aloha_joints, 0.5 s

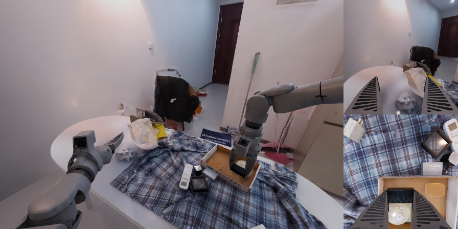R joints 46 -60 -137 -104 3 8 63, 333 -289 81, 1 0 -100, 69 72 1, 63. L joints 106 -3 -6 -159 -2 44 3, 360 300 256, 97 15 -17, 15 -99 0, 119. Base. Camera -124 25 605, 89 0 -46, -1 -100 -1
[1.844, -0.052, -0.098, -2.781, -0.029, 0.761, 0.055, 0.99, 0.805, -1.038, -2.394, -1.810, 0.058, 0.141, 1.097, 0.52, 0.000, 0.000, 0.000]

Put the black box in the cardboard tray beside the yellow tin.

[1.844, -0.052, -0.098, -2.781, -0.029, 0.761, 0.055, 0.99, 0.702, -0.994, -2.404, -1.764, 0.025, 0.126, 1.009, 0.52, 0.000, 0.000, 0.000]
